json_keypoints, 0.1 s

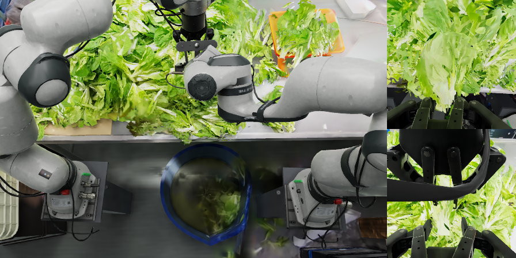R 384 0 280, 64 7 -77, 10 -99 0, 56. L 422 7 294, -26 -2 -97, 9 -100 0, 32. Camera -152 -13 1193, 31 1 -95, 3 -100 0
{"right": {"points": [307.4, -7.5, 371.6, 380.3, 38.4, 279.8, 388.0, -37.5, 279.7]}, "left": {"points": [452.8, 9.6, 409.9, 423.9, -18.6, 293.9, 419.3, 32.9, 294.1]}}

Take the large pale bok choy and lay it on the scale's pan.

{"right": {"points": [308.2, -2.7, 376.2, 383.1, 27.9, 284.4, 387.3, -19.7, 284.4]}, "left": {"points": [452.6, 9.5, 410.0, 423.9, -18.3, 294.0, 419.4, 32.6, 294.2]}}
